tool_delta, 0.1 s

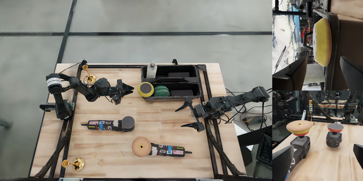R 225 849 234, -95 14 -27, -28 0 96, 79. L -34 908 426, 99 13 11, -13 99 -2, 43. Camera 1040, -1 91 42, 100 1 0

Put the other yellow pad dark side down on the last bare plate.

R500500500500500500501 L498500501500500500501
